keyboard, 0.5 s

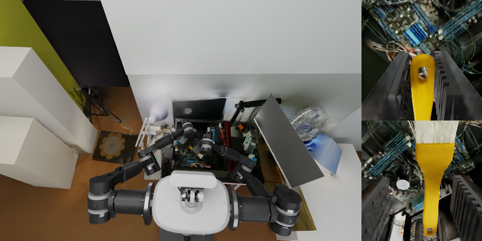R 105 1249 526, -15 98 14, -68 0 -73, 38. L 49 1270 567, 9 99 -9, 68 1 74, 15. Camera 1492, -1 85 52, 100 1 0

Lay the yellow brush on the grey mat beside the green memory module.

R> d64 r19 w2 i1 e14 x1 L> a115 r8 s10 k1 e26 j10 x15
